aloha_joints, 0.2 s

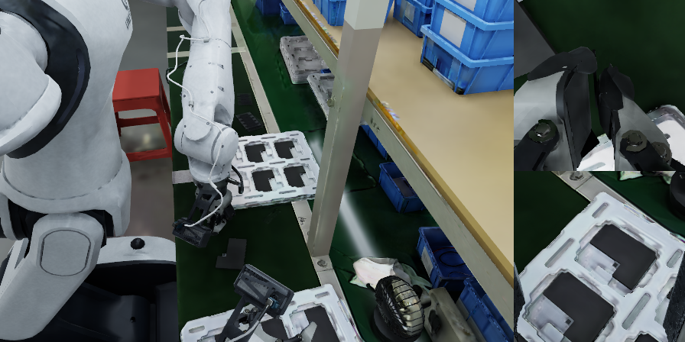R joints -147 -26 122 -98 -52 -39 -22, 317 -389 174, 67 64 -38, 69 -72 0, 81. L joints 6 -100 30 -83 30 -25 -57, 237 -85 47, 0 0 -100, -78 63 0, 1. Camera 218 -654 726, 14 73 -67, 98 -19 0
[0.110, -1.740, 0.518, -1.445, 0.517, -0.439, -0.997, 0.01, -2.570, -0.446, 2.131, -1.715, -0.903, -0.687, -0.382, 0.68]

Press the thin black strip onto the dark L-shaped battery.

[0.188, -1.748, 0.461, -1.406, 0.505, -0.373, -1.080, 0.00, -2.570, -0.446, 2.131, -1.715, -0.903, -0.687, -0.382, 0.67]
